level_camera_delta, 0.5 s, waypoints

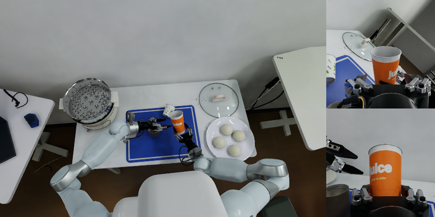R 75 1174 436, -43 15 89, 90 5 42, 67. L 11 1131 431, 92 31 23, 38 -63 -68, 89. Camera 1313, -1 91 42, 100 1 0

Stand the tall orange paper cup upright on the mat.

R500500500500500500488 L565517517501500500501
